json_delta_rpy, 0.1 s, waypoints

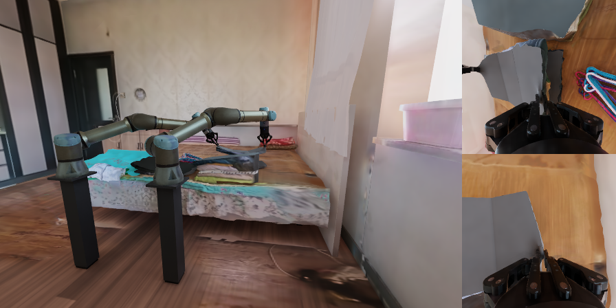R 799 -783 204, 16 -7 -99, 0 -100 7, 12. L 787 -352 208, 23 -53 -82, -12 82 -56, 11. Camera -887 -803 438, 97 18 -18, 19 -98 0

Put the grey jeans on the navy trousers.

{"right": {"position": {"x": 2.6, "y": 0.0, "z": -22.8}, "rotation": {"roll": 1.5, "pitch": 0.6, "yaw": -1.5}, "grip": 0.00}, "left": {"position": {"x": 3.5, "y": 0.4, "z": -21.7}, "rotation": {"roll": 0.4, "pitch": 0.2, "yaw": -0.3}, "grip": 0.00}}
